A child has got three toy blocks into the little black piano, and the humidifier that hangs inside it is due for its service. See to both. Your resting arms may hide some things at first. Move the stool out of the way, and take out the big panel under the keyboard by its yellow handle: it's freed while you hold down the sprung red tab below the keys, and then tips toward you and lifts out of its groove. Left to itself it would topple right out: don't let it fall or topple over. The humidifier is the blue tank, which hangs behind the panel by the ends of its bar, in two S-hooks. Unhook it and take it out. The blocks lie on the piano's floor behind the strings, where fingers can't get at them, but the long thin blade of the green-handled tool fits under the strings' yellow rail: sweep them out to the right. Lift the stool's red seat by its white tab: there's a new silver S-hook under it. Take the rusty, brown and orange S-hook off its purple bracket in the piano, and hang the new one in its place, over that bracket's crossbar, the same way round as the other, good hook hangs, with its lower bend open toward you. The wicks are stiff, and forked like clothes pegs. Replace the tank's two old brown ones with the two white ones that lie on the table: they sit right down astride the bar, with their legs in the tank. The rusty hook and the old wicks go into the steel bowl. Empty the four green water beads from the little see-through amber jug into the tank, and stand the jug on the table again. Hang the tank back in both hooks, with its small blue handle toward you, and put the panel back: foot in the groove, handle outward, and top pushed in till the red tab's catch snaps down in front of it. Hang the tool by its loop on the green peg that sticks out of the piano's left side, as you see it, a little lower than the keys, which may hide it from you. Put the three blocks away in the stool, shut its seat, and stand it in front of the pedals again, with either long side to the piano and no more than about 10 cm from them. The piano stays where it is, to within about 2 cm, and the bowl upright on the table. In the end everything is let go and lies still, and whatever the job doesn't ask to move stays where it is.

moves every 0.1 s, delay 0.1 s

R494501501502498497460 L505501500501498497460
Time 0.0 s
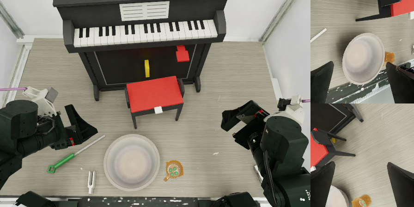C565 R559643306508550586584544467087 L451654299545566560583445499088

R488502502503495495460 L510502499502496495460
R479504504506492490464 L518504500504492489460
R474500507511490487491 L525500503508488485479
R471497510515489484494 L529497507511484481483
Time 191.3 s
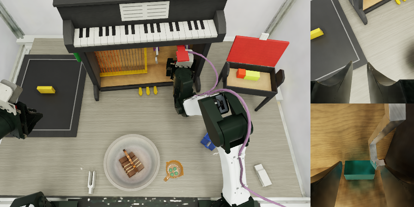C565 R527693392505511599600498495064 L417646310535550580592501460026

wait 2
R499499500501502501500
R499499500501505501500
R498499500501507501500
R499498500501509501500
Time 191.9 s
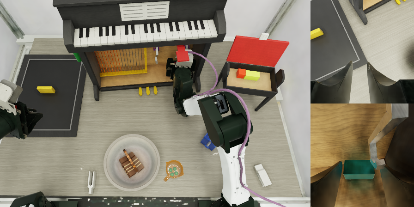C565 R528693392507511599600498494064 L417646310535550580592501460026

R498498499500510501500
R497499498500511501500
R498500497499511501500
R499502497499510502500
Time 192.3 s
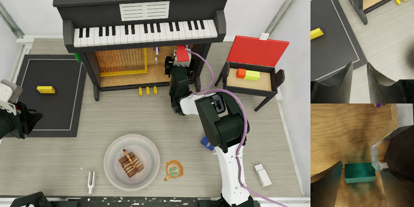C565 R527692393514510599599497486064 L417646310535550580592501460026

R501503496499507502500
R501502497500505502500
R501502497500504502500
R499502497500503502500
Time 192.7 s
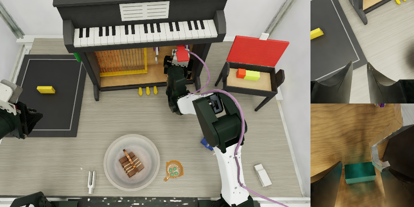C565 R528692393519510598598496481064 L417646310535550580592501460026

R498502497
R497501498
R498500499
hold
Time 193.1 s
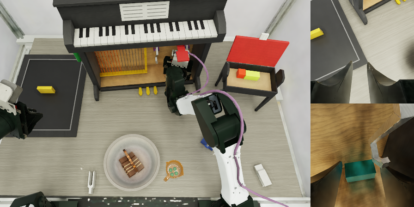C565 R527692392521511597598498479064 L417646310535550580592501460026

R500505500
R500509500
R500512500
R500508501
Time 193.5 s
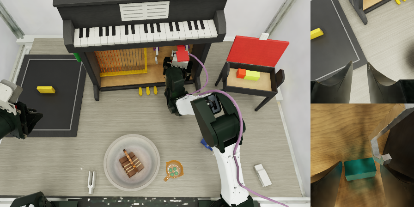C565 R528695392522512597598497479064 L417646310535550580592501460026

R500503502
R499499502503500501500
R499499503504500502500
R499500503503500501500
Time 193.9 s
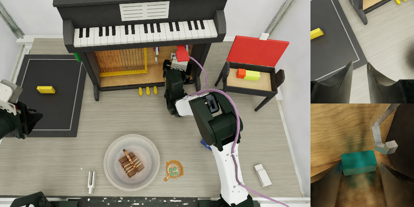C565 R528699391522514597598496479064 L417646310535550580592501460026

R499498503503500501500
R499497502
R499497501
R500497501
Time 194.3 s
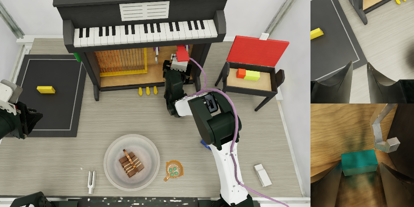C565 R528699392522513597598497478064 L417646310535550580592501460026

R500497501
R500497501
R500497501
R500497501
R500497501
R500498501
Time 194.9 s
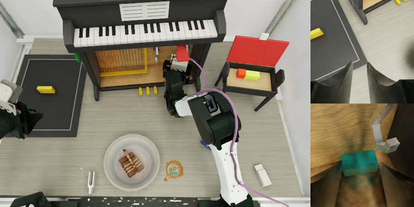C565 R528699392522512597598498478064 L417646310535550580592501460026

hold
hold
hold
hold
R500500500500499500466
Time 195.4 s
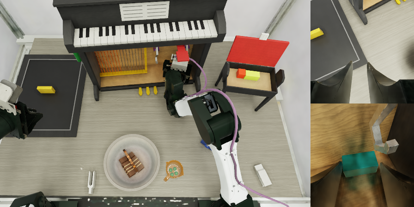C565 R528699392522511597598498478064 L417646310535550580592501460026

R500500500500499500466
R500500500500499500476
R500500500500500500480
R500500500500500500480
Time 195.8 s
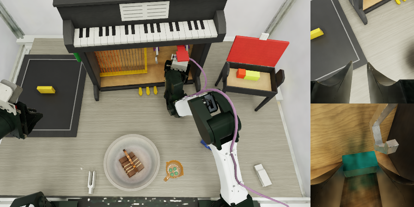C565 R528699392522511597598498478051 L417646310535550580592501460026

R500500500500500500480
R500495499
R500490497
R498487487
R496484478
R493482464
R490480455
R492479465
R496476465502502502490
